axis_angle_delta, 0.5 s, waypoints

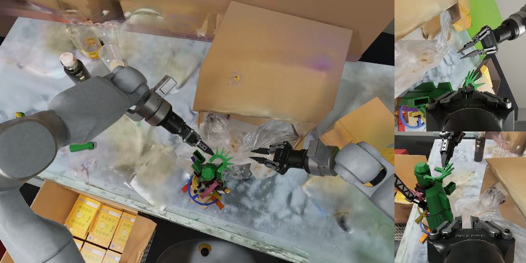R 398 -140 263, 30 70 -65, 93 -37 3, 17. L 395 -13 314, -42 -70 -57, -57 -28 77, 3. Camera 151 36 1158, 34 -1 -94, -4 -100 0

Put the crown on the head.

right position: 0.0 0.1 0.0; rotation: -0.29 0.76 0.58 0.1; gripper: 1.8
left position: -0.4 0.3 -0.1; rotation: 0.71 0.08 -0.70 0.3; gripper: 0.0
